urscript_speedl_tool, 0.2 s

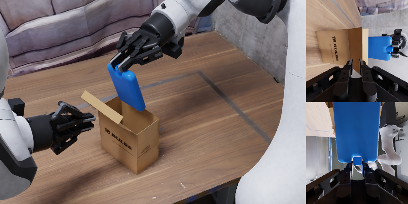R -75 490 757, -66 28 -70, 72 -3 -69, 20. L -156 592 661, 70 32 64, 25 -95 19, 16. Camera 806, 0 63 78, 100 0 0

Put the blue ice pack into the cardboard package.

speedl(in_tool([-0.005, -0.001, 0.034, 0.00, -0.05, -0.06]), a=5) # right
rq_move(254) # right
speedl(in_tool([-0.002, -0.017, 0.007, -0.07, 0.03, -0.03]), a=5) # left
rq_move(208) # left
